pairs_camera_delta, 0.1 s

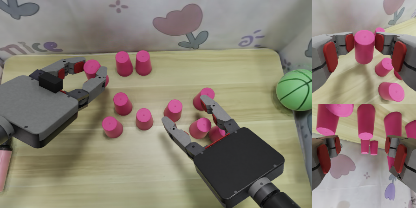R 82 22 610, -41 -49 77, -87 46 -17, 106. L -169 -95 585, 35 -50 79, 89 43 -12, 43. Camera 707, 3 -30 -95

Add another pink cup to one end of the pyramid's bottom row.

R: position x=-5 y=+2 z=-3 rotation rx=+0.0 ry=-0.7 rz=-0.2 grip=-1 | L: position x=-4 y=-23 z=+20 rotation rx=+0.3 ry=+1.1 rz=+5.3 grip=-1
